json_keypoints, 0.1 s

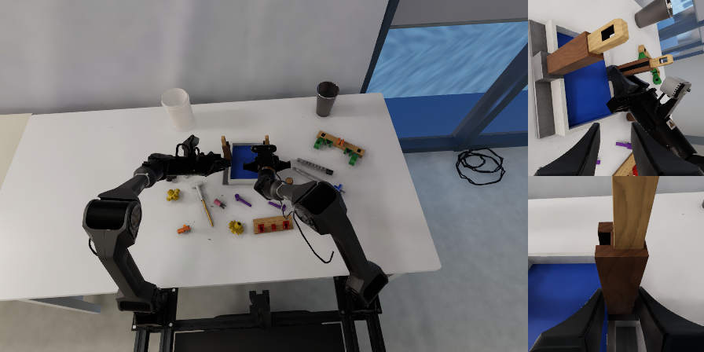R 483 -59 44, 85 -4 -53, -4 -100 2, 31. L 404 86 128, 31 -76 -57, -16 -63 76, 31. Camera -124 -39 979, 49 0 -87, -5 -100 -3
{"right": {"points": [380.9, -53.4, 106.9, 483.7, -33.1, 43.1, 481.7, -84.3, 44.2]}, "left": {"points": [366.9, 177.3, 196.0, 400.5, 69.8, 147.4, 408.4, 102.0, 108.5]}}

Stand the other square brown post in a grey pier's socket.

{"right": {"points": [380.2, -52.8, 114.9, 484.4, -29.1, 53.3, 481.9, -85.8, 53.5]}, "left": {"points": [366.7, 177.1, 196.2, 400.3, 69.5, 147.8, 408.3, 101.9, 108.6]}}
